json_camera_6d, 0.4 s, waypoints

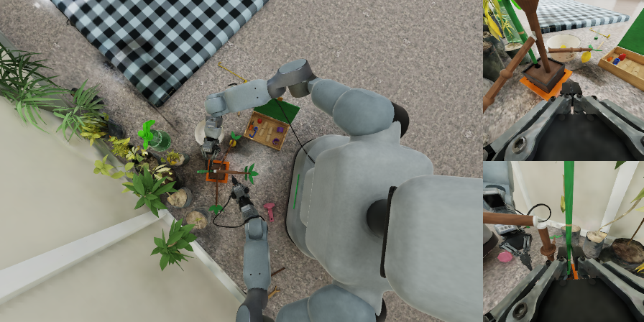R -154 42 1035, -15 95 27, -99 -16 1, 9. L -45 77 1132, -38 -74 55, 89 -45 1, 0. Camera 1251, -1 -6 -100
{"right": {"position": [-0.154, 0.042, 1.035], "rotation": [-0.057, 0.266, -0.962, -0.986, -0.164, 0.013], "gripper": 0.009}, "left": {"position": [-0.045, 0.077, 1.132], "rotation": [-0.235, -0.498, -0.835, 0.895, -0.446, 0.014], "gripper": 0.000}}

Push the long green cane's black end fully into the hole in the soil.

{"right": {"position": [-0.152, 0.042, 1.036], "rotation": [-0.059, 0.269, -0.961, -0.986, -0.165, 0.014], "gripper": 0.028}, "left": {"position": [-0.045, 0.077, 1.132], "rotation": [-0.235, -0.498, -0.835, 0.895, -0.446, 0.014], "gripper": 0.000}}
